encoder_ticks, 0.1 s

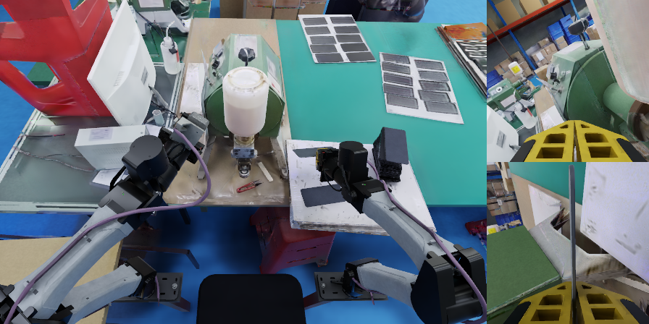R joints 13 69 42 -5 1 96, 364 -228 185, 84 18 -52, -53 -2 -85, 2. L joints -35 56 56 0 -13 25, 313 139 397, 93 -38 0, -34 -84 -42, 0. Camera -115 40 868, 55 -3 -84, -1 -100 2
2195,2828,2523,1995,2058,3138,2,1652,2690,2684,2050,1904,2328,0

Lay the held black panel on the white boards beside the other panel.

2150,2933,2605,1959,2069,3112,0,1710,2725,2749,1985,1982,2219,0
